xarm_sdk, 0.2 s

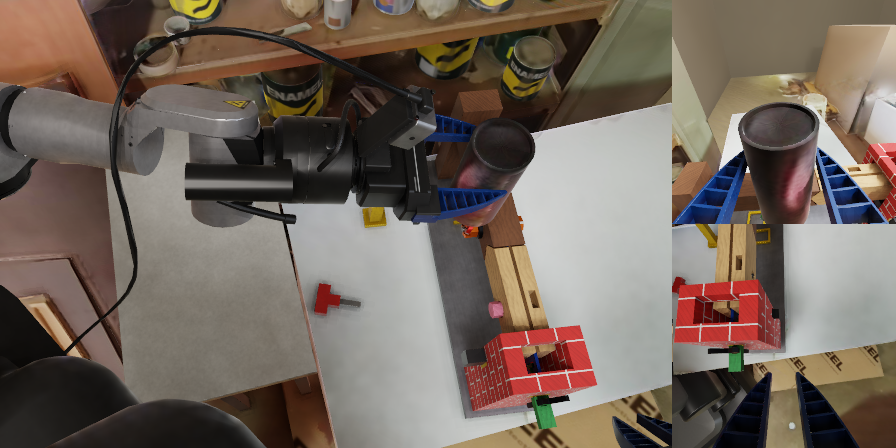R 387 -216 182, 24 45 -86, 76 -64 -12, 23. L 475 65 264, 72 -68 -15, -69 -73 1, 64. Camera 152 -21 775, 29 28 -91, 69 -72 0
right.set_servo_cartesian([387.0, -216.0, 181.5, -171.7, -29.7, 46.0])
right.set_gripper_position(195)
left.set_servo_cartesian([475.0, 65.2, 263.8, 177.9, -81.1, -41.4])
left.set_gripper_position(529)

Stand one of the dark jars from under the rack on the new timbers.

right.set_gripper_position(201)
left.set_servo_cartesian([475.7, 14.1, 268.7, 179.3, -81.8, -48.4])
left.set_gripper_position(190)
